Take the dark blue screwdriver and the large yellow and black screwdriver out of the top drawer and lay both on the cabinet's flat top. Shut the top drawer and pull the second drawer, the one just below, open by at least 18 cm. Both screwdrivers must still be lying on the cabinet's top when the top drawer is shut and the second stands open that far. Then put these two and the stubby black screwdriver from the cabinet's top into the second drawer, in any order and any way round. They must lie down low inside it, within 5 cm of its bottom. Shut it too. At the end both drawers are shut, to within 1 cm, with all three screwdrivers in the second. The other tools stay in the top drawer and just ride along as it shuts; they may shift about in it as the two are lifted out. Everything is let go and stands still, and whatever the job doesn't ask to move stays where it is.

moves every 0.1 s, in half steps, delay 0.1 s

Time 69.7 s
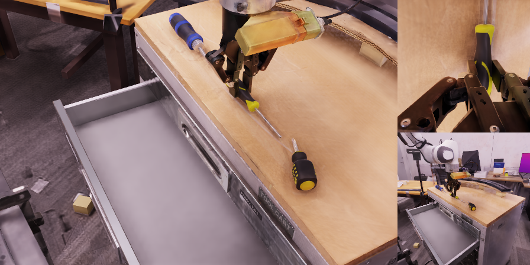C543 R515627418501600500412500453024e433503354

R502476500
R497480497
R495482495
R495482495
R495482495
R495484495
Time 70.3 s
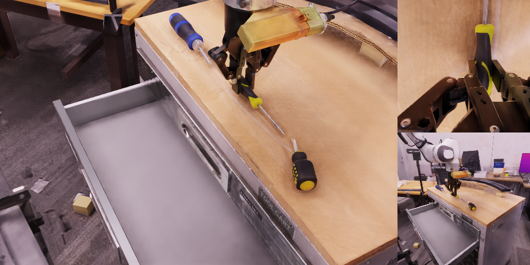C543 R516626418501600500412501453024e432503354

R495486497
R495490497
R496494499
hold
hold
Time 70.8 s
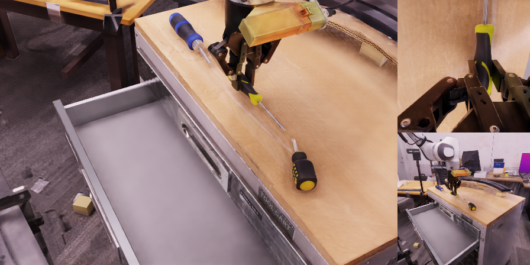C543 R516624418500600500412500452024e432502353

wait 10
R494478493500502500490
R486458487500504500490
R470454462500506500490
R452456440500508500490
R439464425500510500490
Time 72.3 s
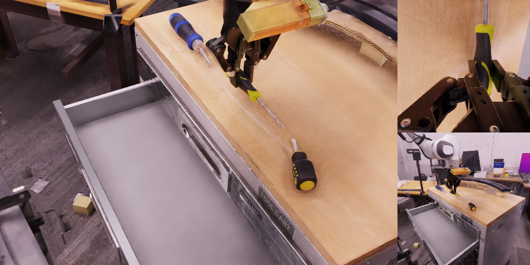C543 R514621416500600500412500452024e430500351

R433476416500510500490
R432484414502512500490
R435488416503512497490
R451492438503510497490
R453492438503510495490
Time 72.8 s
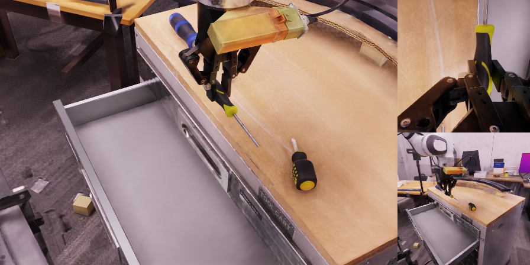C543 R503618401498600498411497455024e420493343

R453492438505510495490
R450492428505510495490
R462490442505510495490
R464500439505510495490
R465508437505510495490
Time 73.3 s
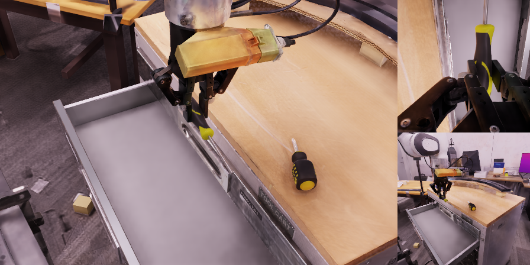C543 R494619389498600498409497459024e412489336

R463520429505510495490
R473514445503508495490
R485528450503508495490
R494540454505508495490
R500558451505508495490
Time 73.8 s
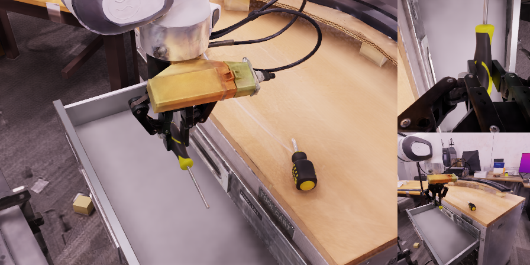C543 R487624378498600498407497463024e407488332

R505546462503506495490
R513556470503506497490
R523566478503506497490
R531582477503506497490
R529568484503506497490
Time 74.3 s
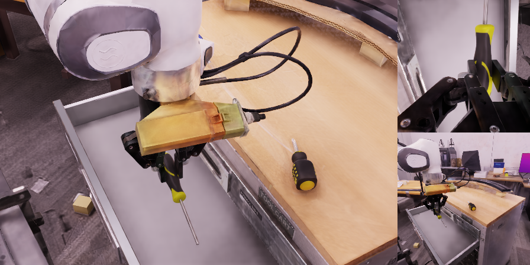C543 R485634371499600498406499467024e411489333

R528576489504506499490
R529580491503506497490
R531590492503504497490
R529572493
R528578497
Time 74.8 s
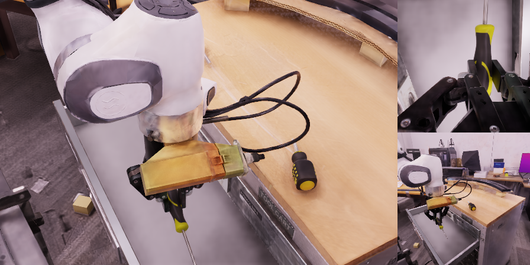C543 R486649367499600499405499468024e422493340

R528582505
R529592509
R527576510
R527580508
R529578507
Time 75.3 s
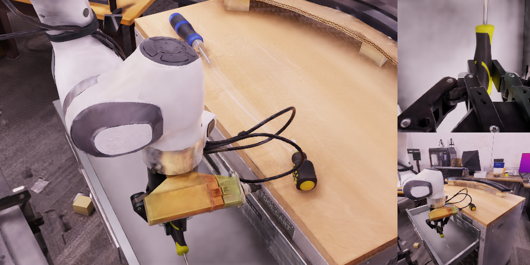C543 R486662367499600499405499468024e434501345

R526576506
R526560506
R526552504
R526546506
R526540504
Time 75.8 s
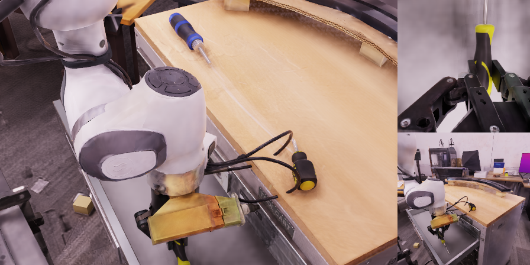C543 R487674367499600499405498469024e443509349

R524534504
R523530502
R521528503
R521526501
R521524501
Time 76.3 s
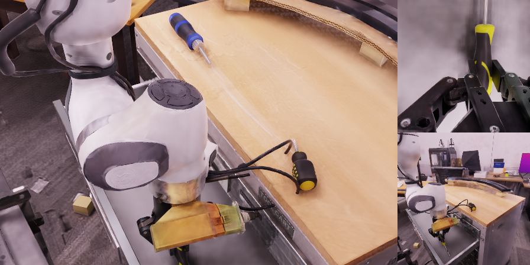C543 R487678367499600499405499469024e447512350

R521518501501502498525
R521514501501502498525
R521510501501502498525
R520508499501502498517
R518508499501502498508
